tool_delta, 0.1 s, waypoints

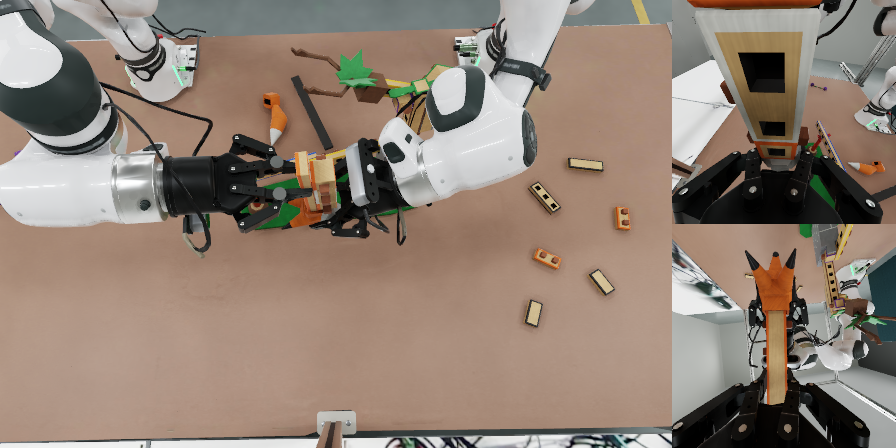R -56 493 245, 98 17 13, -11 -12 99, 32. L -48 646 262, -81 59 -3, -11 -10 99, 53. Camera 1046, -2 94 34, 100 2 0

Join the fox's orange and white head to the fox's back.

R499500500500501500515 L503500501499502500460
